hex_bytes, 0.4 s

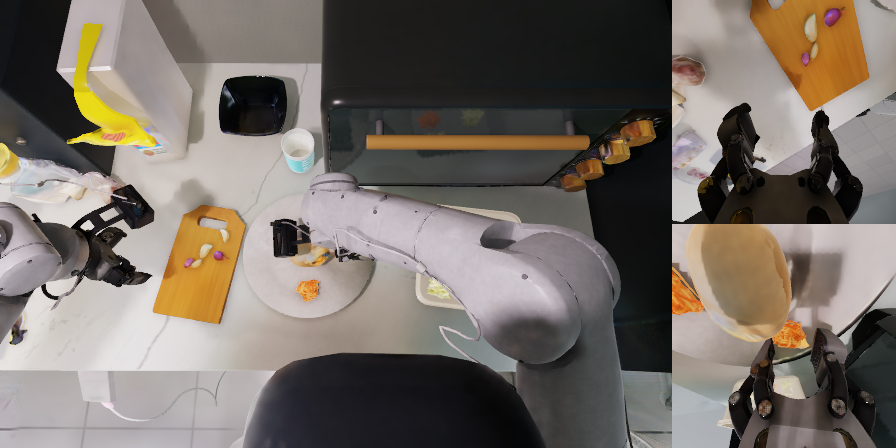R 9 851 237, 3 99 13, -7 -12 99, 53. L -370 767 164, 15 98 15, 70 0 -71, 76. Camera 877, 0 96 29, 100 0 0

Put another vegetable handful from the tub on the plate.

6BB7CE59A7A38458228E98008008008008008005BC
